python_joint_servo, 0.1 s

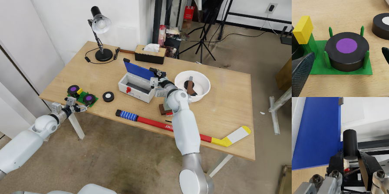R joints -102 -69 78 58 65 7 -26, 767 -24 225, 79 57 -23, 33 -7 94, 20. L joints 47 42 -20 -111 -133 18 -1, 559 379 52, 90 -12 -42, -13 -99 -1, 87. Camera 30 -184 952, 58 17 -79, 28 -96 0
right.servo_j([-1.783, -1.210, 1.365, 1.008, 1.128, 0.123, -0.448])
right.gripper.move(0.020)
left.servo_j([0.814, 0.739, -0.342, -1.931, -2.314, 0.320, -0.011])
left.gripper.move(0.087)

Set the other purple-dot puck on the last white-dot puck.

right.gripper.move(0.000)
left.servo_j([0.893, 0.720, -0.371, -1.921, -2.301, 0.276, -0.029])
left.gripper.move(0.088)
